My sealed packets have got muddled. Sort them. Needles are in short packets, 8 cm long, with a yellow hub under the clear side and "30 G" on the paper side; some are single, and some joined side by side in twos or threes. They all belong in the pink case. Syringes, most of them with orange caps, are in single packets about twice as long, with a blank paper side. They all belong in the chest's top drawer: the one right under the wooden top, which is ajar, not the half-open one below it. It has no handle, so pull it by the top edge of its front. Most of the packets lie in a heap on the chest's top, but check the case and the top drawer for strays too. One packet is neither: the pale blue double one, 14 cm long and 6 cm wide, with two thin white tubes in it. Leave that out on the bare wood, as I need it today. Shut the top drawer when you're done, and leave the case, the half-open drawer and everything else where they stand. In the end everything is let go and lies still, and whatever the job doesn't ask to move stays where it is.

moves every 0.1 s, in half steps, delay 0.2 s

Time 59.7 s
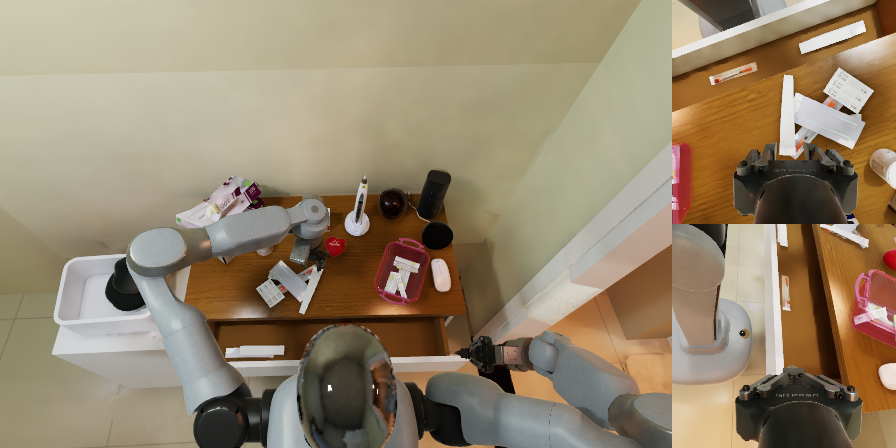C559 R591797324452584523503475597000e625660254 L489789383501600500405500530039e412686342

hold
L496524486
L493548472498502501500
L490580459
L490594464
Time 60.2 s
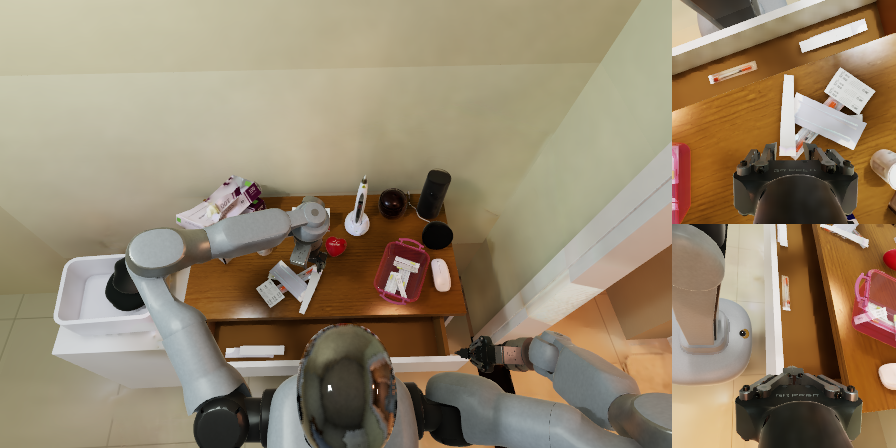C559 R591797324452584523503475597000e625660254 L488791381501600501405500530039e411687342

L494578474
L499552487
L502526499499502498494
L499514498500500500494
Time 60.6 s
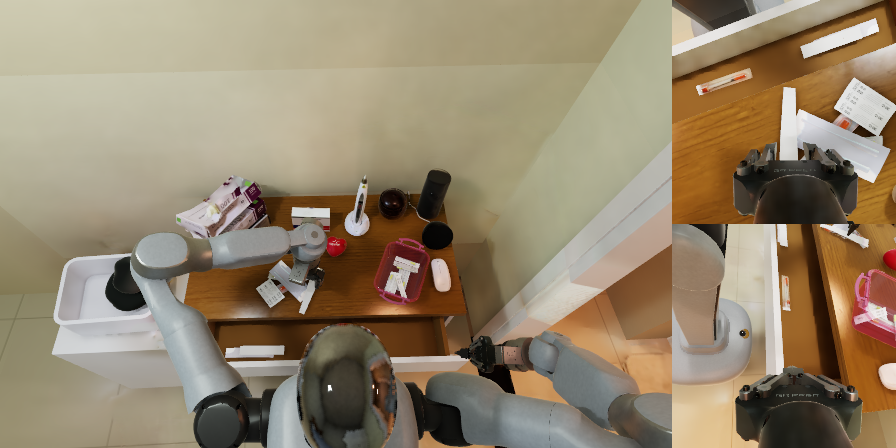C559 R591797324452584523503475597000e625660254 L487807376500600500405500531039e410695344

L498504501500500500488
L499504498500500500488
L499504498500500500488
L499502498500500500488
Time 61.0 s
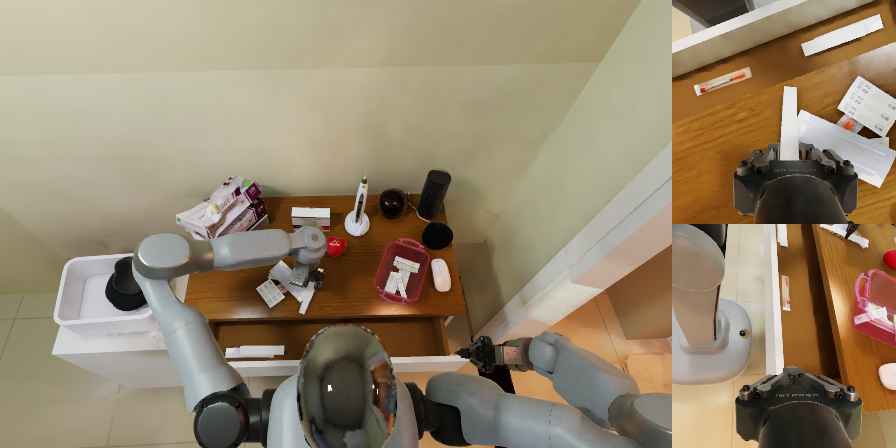C559 R591797324452584523503475597000e625660254 L487809376501600500405501531029e410697344

L499502498500500500488
L499502498500500500488
L499502498500500500494e504492500
L499502498498500501494e504492500
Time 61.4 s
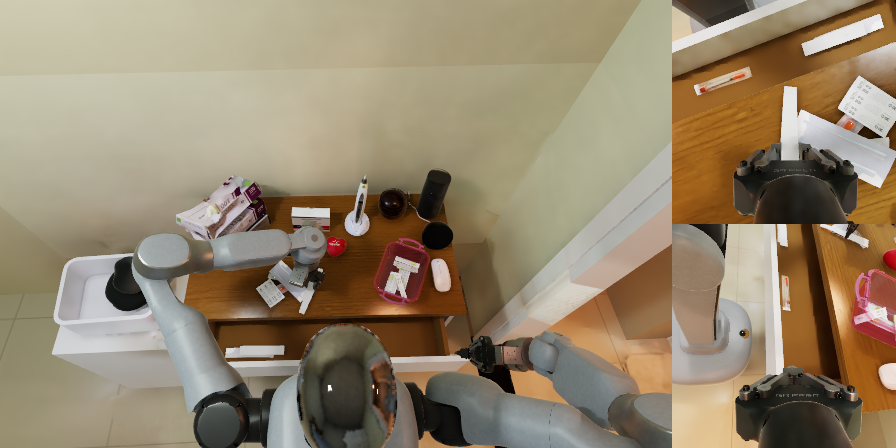C559 R591797324452584523503475597000e625660254 L487809376501600500405501531025e410697344

L499480498498500501494
L498458501500500500504
L501420506
L503398505
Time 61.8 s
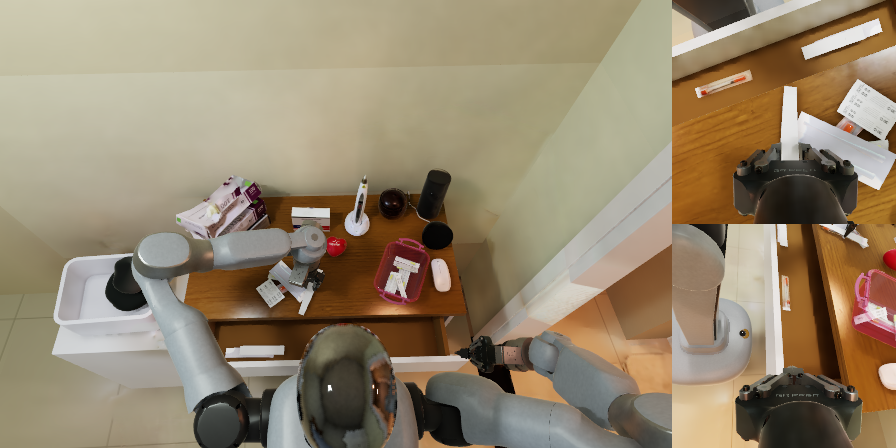C559 R591797324452584523503475597000e625660254 L487807375500600499405501531025e410694344

L505412509
L502438508
L500468504
L501486506
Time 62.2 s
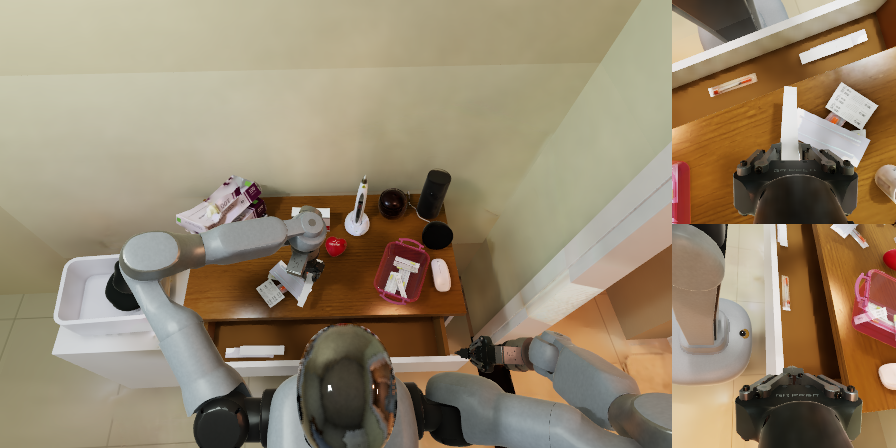C559 R591797324452584523503475597000e625660254 L487791375501600499405501531025e409686340

L501496502
L501496502
L501496502
L501496502
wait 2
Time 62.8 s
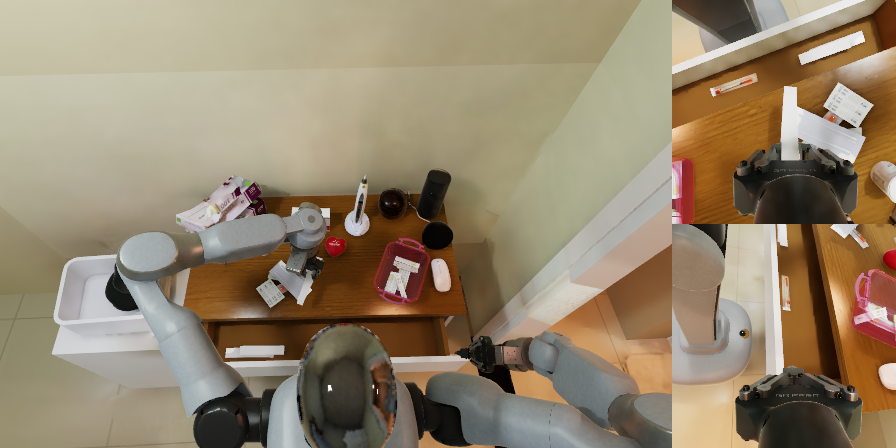C559 R591797324452584523503475597000e625660254 L487789376501600500405501531025e409684339

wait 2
L497502490500484500500
L495504480497470499500
L489506462496450498500
L485506451496434498500
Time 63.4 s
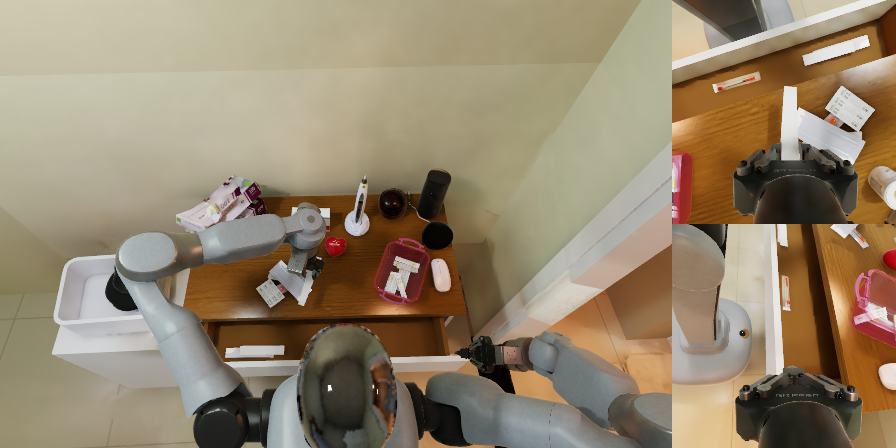C559 R591797324452584523503475597000e625660254 L487789375501600499403501523025e408683338

L482508443493430497500
L485508444493430497500e476484472
L485508444493430497500e475484470
L486508445496430498500
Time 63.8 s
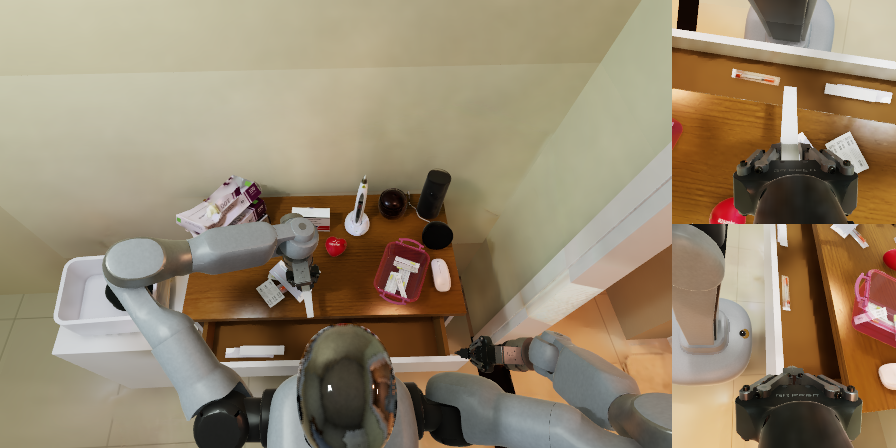C559 R591797324452584523503475597000e625660254 L485790365505600497403504474025e403682334

L485510444496430498500
L486508441493430497500
L486510445493430497500
L488514449495430496500
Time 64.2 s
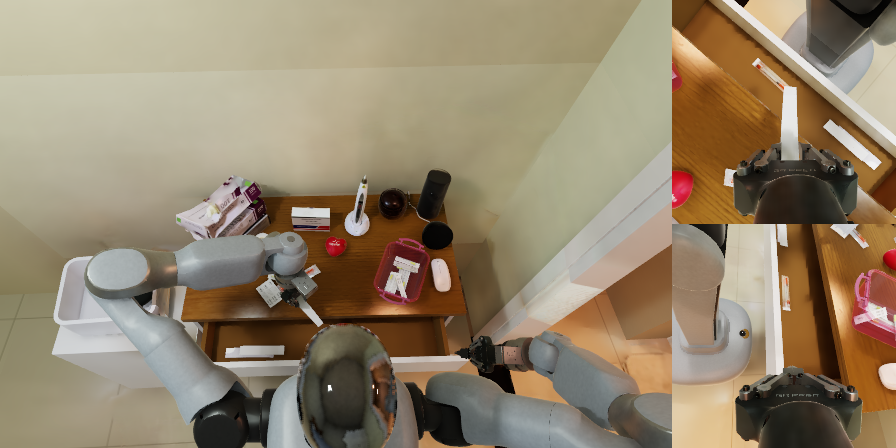C559 R591797324452584523503475597000e625660254 L482791355509600498431505428025e398680328

L491520450495432496500
L483522456495432499500e565366457
L477528469497442502500e557404471
L476534472499454503500e531460489
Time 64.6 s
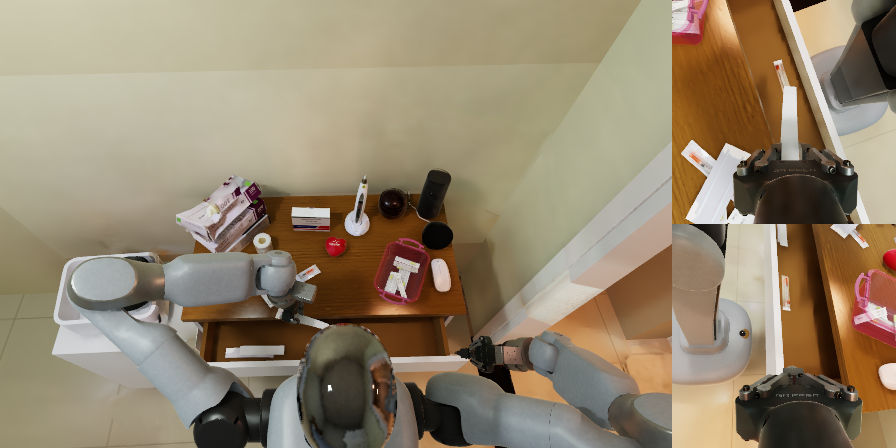C559 R591797324452584523503475597000e625660254 L481794345515599499476502403025e396675321

L485574471499478503500
L490612471
L495636473
L497640483e564570599
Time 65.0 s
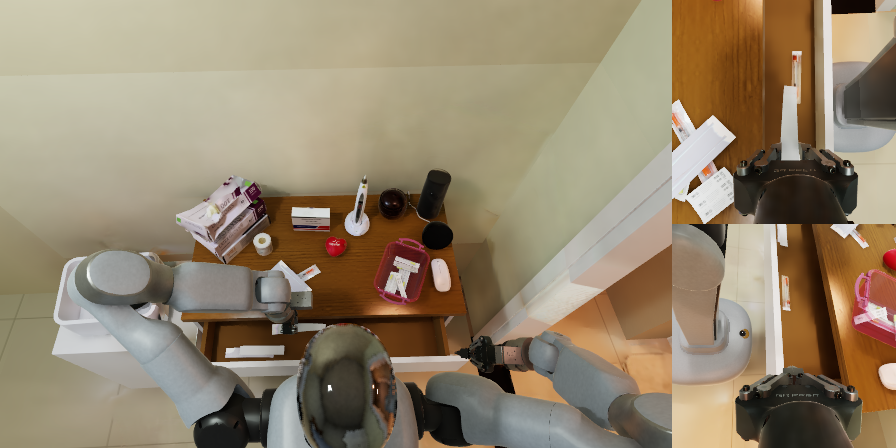C559 R591797324452584523503475597000e625660254 L478805342514599503503503400025e404668323

L497634495e572568590
L493624497
L497592499498500501514
L497562499498500501513
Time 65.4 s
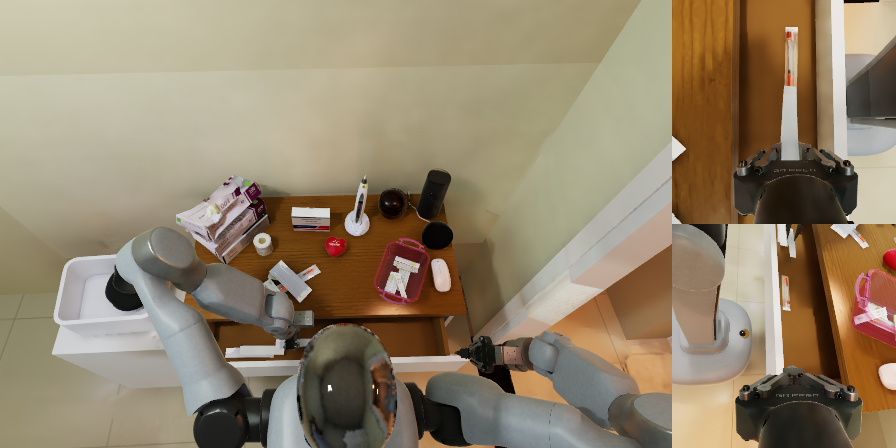C559 R591797324452584523503475597000e625660254 L478833339514599502503502400025e414682341

L500528504500500500510e529510518
L500510500e524494509
hold
hold
